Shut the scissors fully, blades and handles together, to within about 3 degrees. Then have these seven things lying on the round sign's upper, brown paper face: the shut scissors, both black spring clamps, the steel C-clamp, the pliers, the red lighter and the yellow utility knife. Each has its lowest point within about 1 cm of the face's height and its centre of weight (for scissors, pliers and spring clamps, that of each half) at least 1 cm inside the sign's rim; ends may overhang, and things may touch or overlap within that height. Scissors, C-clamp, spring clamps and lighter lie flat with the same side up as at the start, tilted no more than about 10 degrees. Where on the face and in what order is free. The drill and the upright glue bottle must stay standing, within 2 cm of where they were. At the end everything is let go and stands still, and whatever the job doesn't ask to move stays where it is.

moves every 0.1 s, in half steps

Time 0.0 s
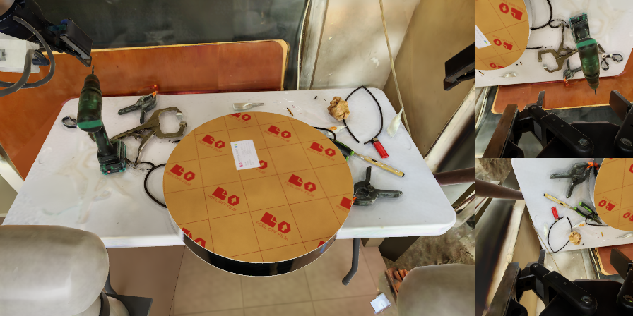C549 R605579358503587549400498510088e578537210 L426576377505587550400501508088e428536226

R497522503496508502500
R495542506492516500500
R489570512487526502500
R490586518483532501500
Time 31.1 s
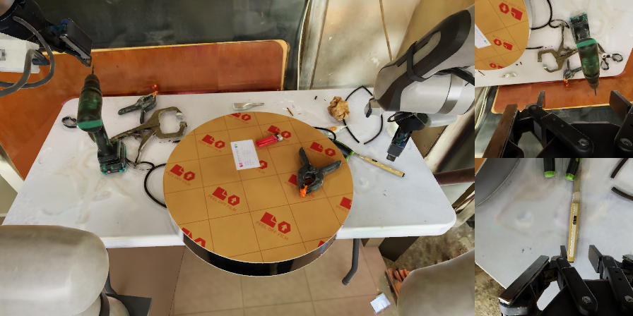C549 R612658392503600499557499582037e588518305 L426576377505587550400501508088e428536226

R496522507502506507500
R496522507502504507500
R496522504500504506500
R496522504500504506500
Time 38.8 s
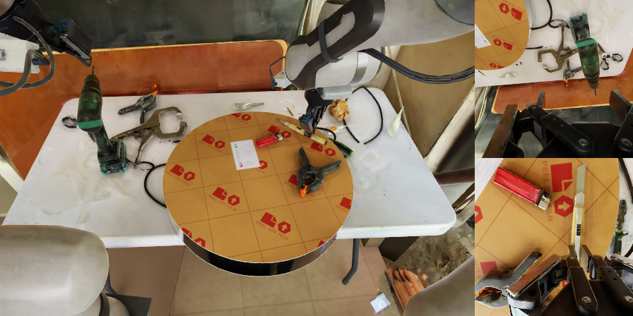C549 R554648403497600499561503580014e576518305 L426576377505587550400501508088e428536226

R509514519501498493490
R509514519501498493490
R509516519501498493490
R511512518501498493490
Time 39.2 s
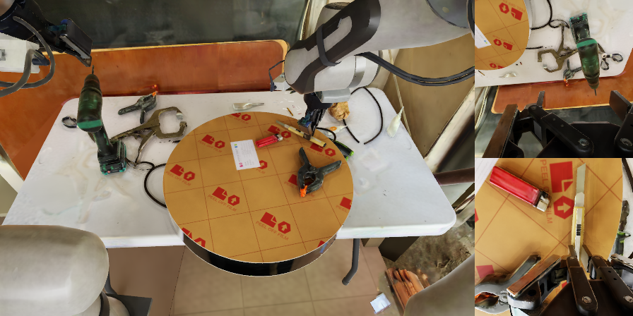C549 R554650403497600499561503579014e576519307 L426576377505587550400501508088e428536226

R511506518501498493490
R509500517501498493490
R511496518501498493490
R511496518502498491490
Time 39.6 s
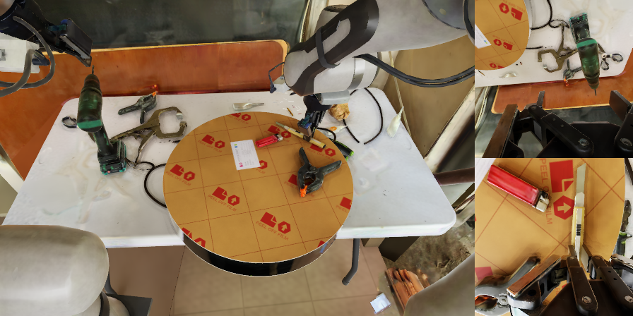C549 R554651403497600499561503579014e576519308 L426576377505587550400501508088e428536226

R511496518502496491490
R508496515503498494490
R505500510
R503500506
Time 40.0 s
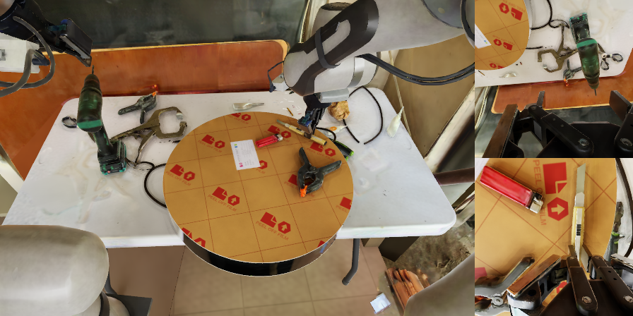C549 R555650405500600500560500580014e575520308 L426576377505587550400501508088e428536226

hold
hold
hold
hold
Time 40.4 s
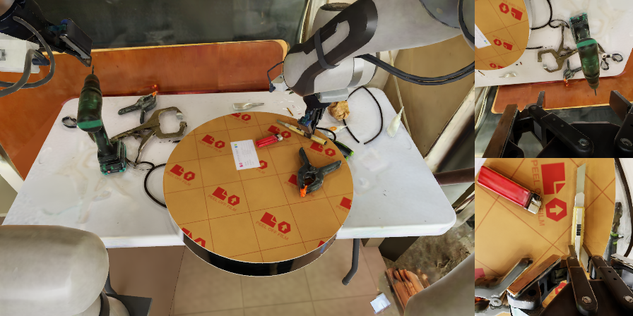C549 R555651406500600500560500580014e575520309 L426576377505587550400501508088e428536226

hold
hold
hold
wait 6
R500496497499500501516
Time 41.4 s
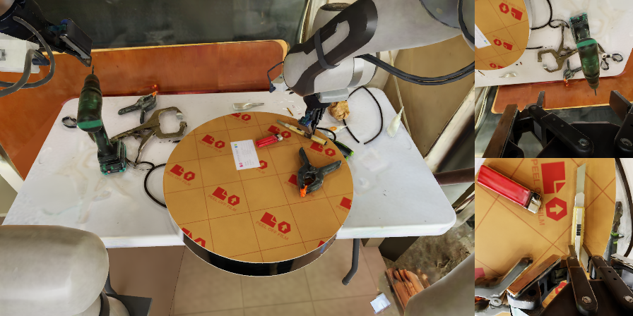C549 R555651405500600500560500580014e575520308 L426576377505587550400501508088e428536226

R500496497500500500516
R501472499500500500516
R501450499500500500506
R536430505502506504500
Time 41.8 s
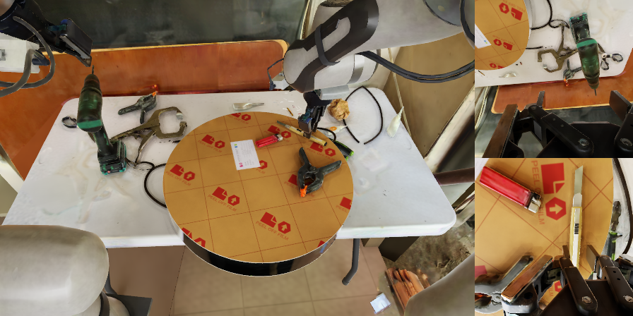C549 R556648406500600500560500580030e576519307 L426576377505587550400501508088e428536226

R571418511506514508500
R597438512509518511500
R604462510509520514500
R598488505508516515500
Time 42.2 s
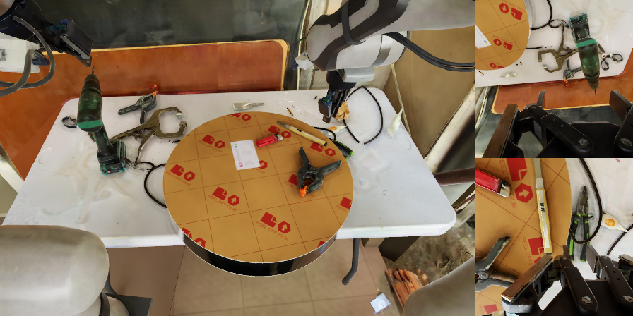C549 R570639410499600504568498573030e579517303 L426576377505587550400501508088e428536226

R559502497506510514500
R550526499508508512500
R544542502509508514500
R553556504512508514500
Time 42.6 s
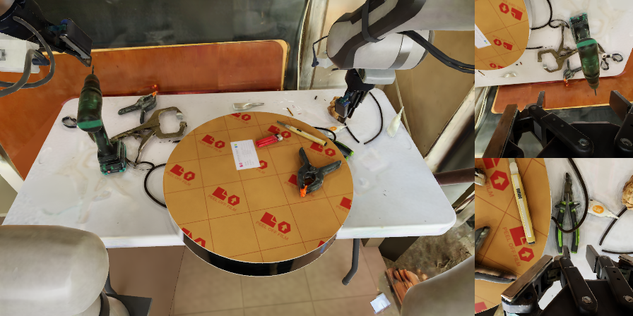C549 R579640410496600505572499569030e581517303 L426576377505587550400501508088e428536226

R548576506509506511500
R539584508508504510500
R522584509506502508500
R510576509505500507500
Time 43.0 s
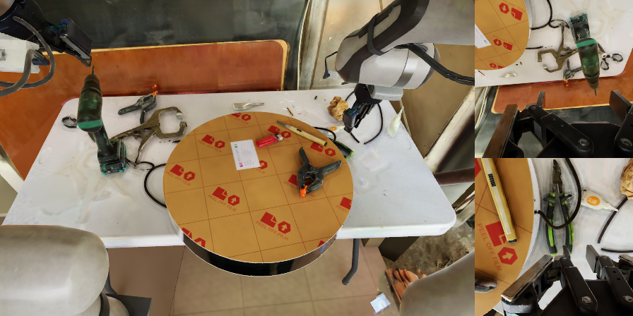C549 R586650410493599508575500566030e583519308 L426576377505587550400501508088e428536226

R506564508506500505500
R505550507506500505500
R503540506506498505500
R502534504506498505500
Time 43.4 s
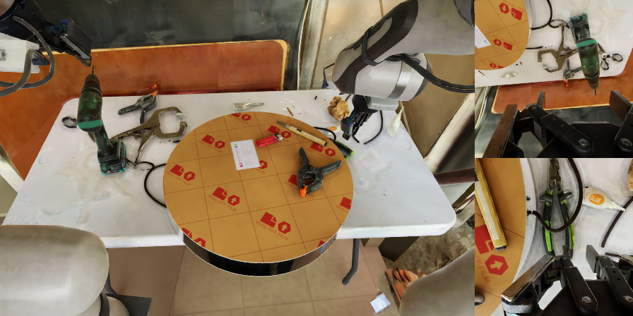C549 R586657411493599508576500565030e583521312 L426576377505587550400501508088e428536226

R502530504506498505500
R502530504506498505500
R500532503504498504500
R500532503504498504500
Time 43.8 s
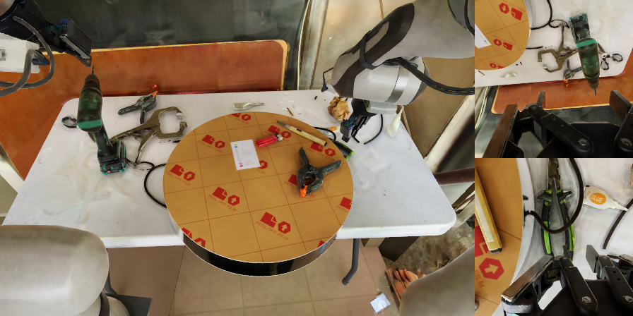C549 R587659411493599508576500565030e583522314 L426576377505587550400501508088e428536226

R500526503504498504500
R499520504506498505500
R499516504506498505500
R497512503506498505500
